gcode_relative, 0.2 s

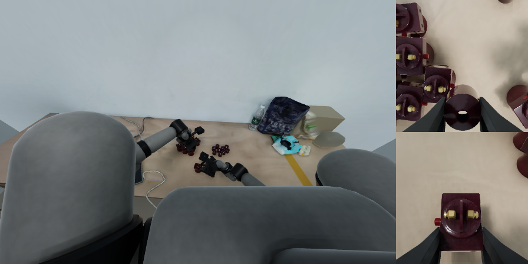R 397 39 42, 25 73 -64, 95 -32 0, 33. L 496 89 115, 20 -28 -94, -80 -60 0, 28. Base. Camera 62 60 702, 69 0 -72, 0 -100 0

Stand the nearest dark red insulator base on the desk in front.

T1 G91 G1 X-0.9 Y-4.4 Z3.3 A-0.3 B-0.1 C0.0 S26.0
T2 G91 G1 X0.0 Y0.0 Z0.0 A0.0 B0.0 C0.0 S21.6
